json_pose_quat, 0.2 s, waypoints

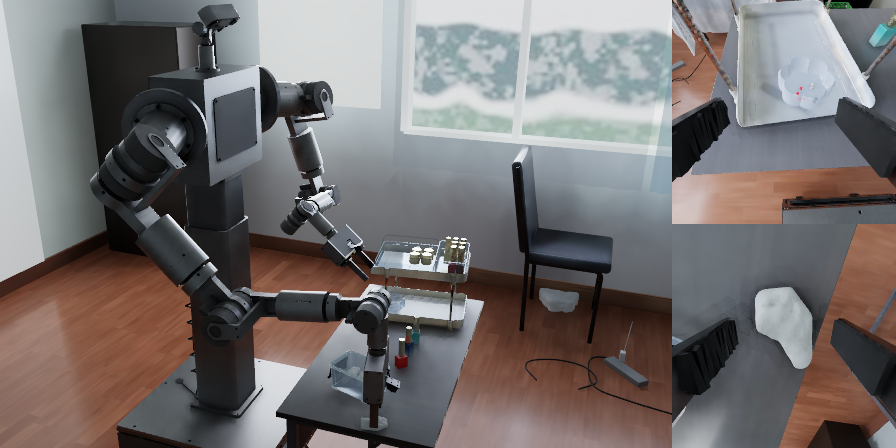R 570 -386 34, 0 0 -100, 19 -98 0, 70. L 352 249 101, 76 -3 -65, -4 -100 1, 79. Camera 941 -1675 1004, -32 88 -34, 94 34 0
{"right": {"position": [0.570, -0.386, 0.034], "rotation": [0.002, 0.995, 0.097, 0.001], "gripper": 0.070}, "left": {"position": [0.352, 0.249, 0.101], "rotation": [0.010, 0.908, -0.015, 0.420], "gripper": 0.079}}

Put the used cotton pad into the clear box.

{"right": {"position": [0.570, -0.386, 0.022], "rotation": [0.002, 0.995, 0.095, 0.000], "gripper": 0.068}, "left": {"rotation": [0.010, 0.907, -0.015, 0.420], "gripper": 0.080}}
